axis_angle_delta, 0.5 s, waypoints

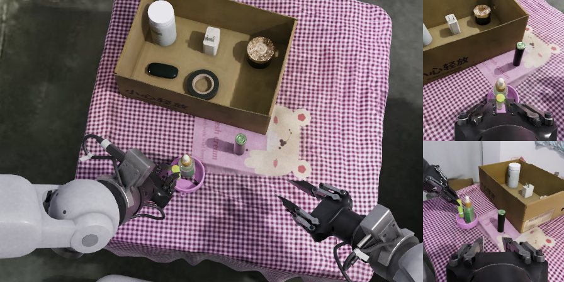R 392 -115 117, 41 71 -57, 86 -50 0, 31. L 397 84 74, 50 -28 -82, -50 -87 -1, 14. Camera 125 -39 1172, 30 6 -95, 20 -98 0

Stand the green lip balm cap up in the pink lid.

right position: 0.0 0.0 0.0; rotation: 0.41 -0.62 0.67 0.1; gripper: 3.3
left position: -0.1 0.0 -1.7; rotation: 0.45 0.89 -0.08 0.2; gripper: 0.0
